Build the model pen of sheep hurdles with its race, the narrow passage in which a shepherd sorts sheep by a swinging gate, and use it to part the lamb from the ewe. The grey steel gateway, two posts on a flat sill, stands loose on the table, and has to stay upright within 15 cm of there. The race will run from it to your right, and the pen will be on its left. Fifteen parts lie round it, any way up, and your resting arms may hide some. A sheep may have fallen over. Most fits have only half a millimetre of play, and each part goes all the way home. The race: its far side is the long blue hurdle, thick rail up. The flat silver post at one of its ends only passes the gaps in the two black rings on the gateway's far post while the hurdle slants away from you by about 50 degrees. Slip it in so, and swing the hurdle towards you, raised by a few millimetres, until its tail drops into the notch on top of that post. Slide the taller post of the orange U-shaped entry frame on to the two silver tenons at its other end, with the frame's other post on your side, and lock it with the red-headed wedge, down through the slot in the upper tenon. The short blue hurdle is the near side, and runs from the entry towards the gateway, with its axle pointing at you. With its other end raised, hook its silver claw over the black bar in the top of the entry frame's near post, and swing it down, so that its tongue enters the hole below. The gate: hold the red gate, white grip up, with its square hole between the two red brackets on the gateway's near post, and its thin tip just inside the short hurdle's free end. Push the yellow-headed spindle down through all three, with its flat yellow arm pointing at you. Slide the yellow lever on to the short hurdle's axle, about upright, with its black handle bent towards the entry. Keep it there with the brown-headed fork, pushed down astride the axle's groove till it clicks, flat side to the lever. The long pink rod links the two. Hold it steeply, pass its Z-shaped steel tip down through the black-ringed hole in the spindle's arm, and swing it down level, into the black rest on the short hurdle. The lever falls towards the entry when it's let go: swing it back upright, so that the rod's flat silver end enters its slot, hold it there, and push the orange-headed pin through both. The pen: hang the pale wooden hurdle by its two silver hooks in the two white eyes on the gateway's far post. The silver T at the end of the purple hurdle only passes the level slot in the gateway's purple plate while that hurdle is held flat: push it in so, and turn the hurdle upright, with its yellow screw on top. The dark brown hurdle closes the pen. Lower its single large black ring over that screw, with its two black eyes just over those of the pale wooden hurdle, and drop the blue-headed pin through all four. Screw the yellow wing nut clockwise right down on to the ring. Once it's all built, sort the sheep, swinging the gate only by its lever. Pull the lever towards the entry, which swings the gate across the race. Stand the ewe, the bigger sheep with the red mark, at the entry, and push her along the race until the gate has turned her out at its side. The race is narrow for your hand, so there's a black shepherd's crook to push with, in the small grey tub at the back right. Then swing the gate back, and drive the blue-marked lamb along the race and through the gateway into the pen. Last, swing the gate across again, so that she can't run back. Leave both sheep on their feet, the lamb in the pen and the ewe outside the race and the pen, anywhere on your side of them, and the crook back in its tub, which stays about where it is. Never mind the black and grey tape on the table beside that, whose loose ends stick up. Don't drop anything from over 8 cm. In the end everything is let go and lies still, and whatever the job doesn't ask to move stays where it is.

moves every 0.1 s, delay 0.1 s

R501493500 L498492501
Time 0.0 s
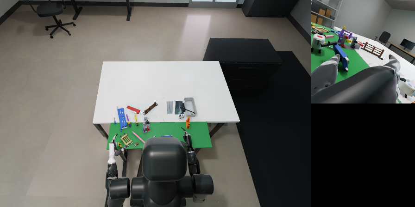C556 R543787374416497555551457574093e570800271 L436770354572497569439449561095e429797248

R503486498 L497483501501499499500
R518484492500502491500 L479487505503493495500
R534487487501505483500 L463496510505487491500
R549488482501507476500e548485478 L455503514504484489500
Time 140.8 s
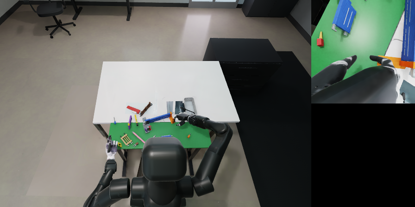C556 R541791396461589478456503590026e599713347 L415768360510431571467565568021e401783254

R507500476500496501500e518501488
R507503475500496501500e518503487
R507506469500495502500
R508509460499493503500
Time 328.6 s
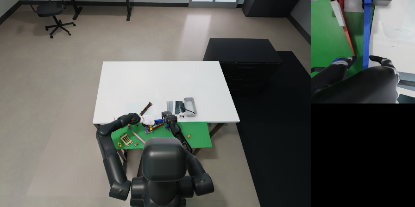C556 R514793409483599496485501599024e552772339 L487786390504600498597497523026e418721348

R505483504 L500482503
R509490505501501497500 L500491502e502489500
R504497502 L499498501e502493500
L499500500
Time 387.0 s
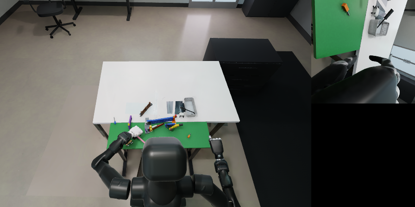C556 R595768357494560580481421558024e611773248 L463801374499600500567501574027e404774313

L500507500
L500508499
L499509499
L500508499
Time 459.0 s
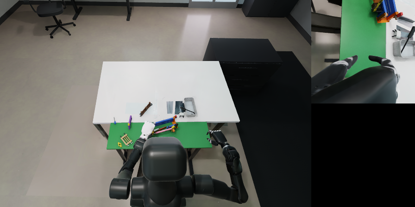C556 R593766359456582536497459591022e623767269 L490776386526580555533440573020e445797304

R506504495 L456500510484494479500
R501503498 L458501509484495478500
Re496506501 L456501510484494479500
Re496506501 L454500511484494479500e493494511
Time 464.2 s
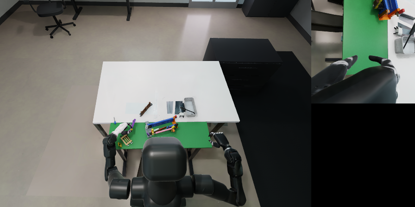C556 R595767357456582536498459591023e620770266 L450787381567573509508481598013e420792300

L510505469512512523492
L512506469512512523492e479496477
L512507470513512523492e477494477
L510509468512513524492
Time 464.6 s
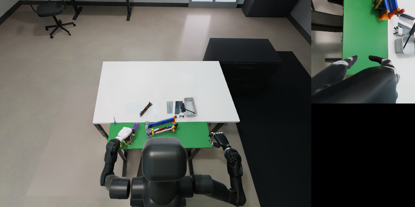C556 R595767357456582536498459591023e620770266 L454789371543589515530470591013e415792292

L510510468512513523492
L512510469512513522492
L514511468512512522492
L514512470511511521492
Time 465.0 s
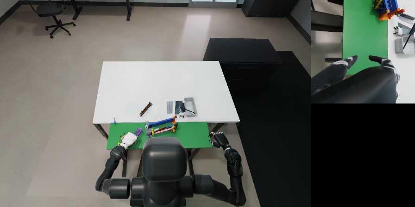C556 R595767357456582536498459591023e620770266 L458792362518595525552469580013e411791285

L514513471509511518492e492498482
L513515479506509513492e492496486
L510516485504507511492
L509514496502504506492
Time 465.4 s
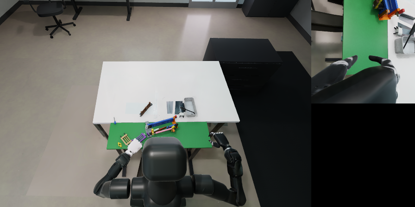C556 R595767357456582536498459591023e620770266 L463798352496593538570476567013e410792278

L511513502e500500503
L507507504e498498505
L503500502
L499497502
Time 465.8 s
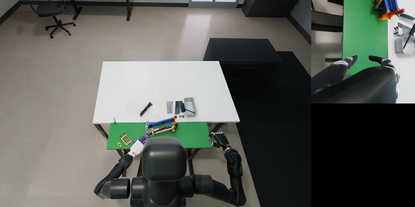C556 R595767357456582536498459591023e620770266 L466803351494593537573479565013e410792277

L499497502
L499497502
L499497502
L499497501
L500498501
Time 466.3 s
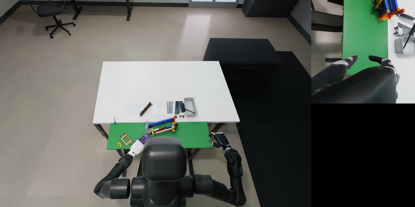C556 R595767357456582536498459591023e620770266 L466803352494592538573478565013e410792277

hold
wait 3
L502499501500500498492
L505497503499500497492
L505498502498500497492
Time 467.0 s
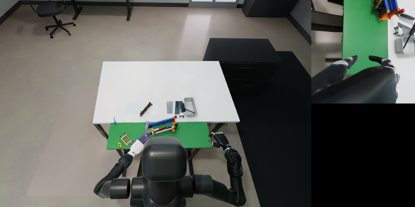C556 R595767357456582536498459591023e620770266 L466802352495592538573477565013e410792278

L503498502
Le496497503
Le496497502
hold
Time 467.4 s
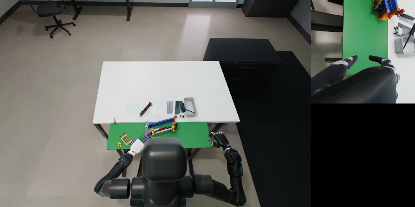C556 R595767357456582536498459591023e620770266 L467801353497592538572476565013e410792279

hold
hold
hold
hold
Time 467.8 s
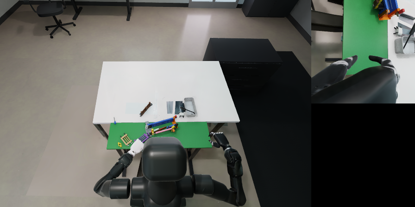C556 R595767357456582536498459591023e620770266 L467801353497593538572476565013e410791280

L500501499
L500501499500501501492
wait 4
L501500501
L501500502
L502500502
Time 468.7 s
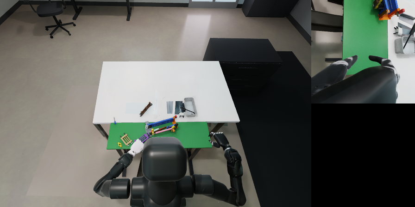C556 R595767357456582536498459591023e620770266 L467801353497593537572476565013e409791280

L502501502
L503501501
L503500501
L503500502
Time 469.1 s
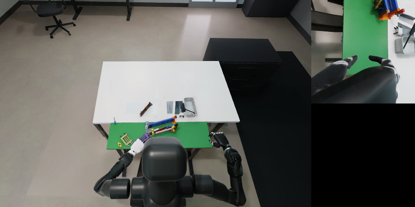C556 R595767357456582536498459591023e620770266 L468801353497593537572477565013e410791281

L502500502e498498505
L502500502e498498505
L501500501
L501500501
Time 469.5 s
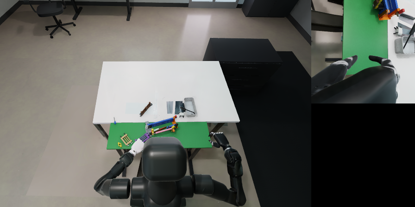C556 R595767357456582536498459591023e620770266 L469801354497593537573477565013e410791282

hold
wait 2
L502499500
L503497500
L502498501
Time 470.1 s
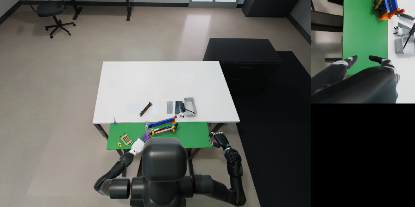C556 R595767357456582536498459591023e620770266 L469801354496593537573477565013e410791282

L501500502
L501502501
L501502501
L501502500
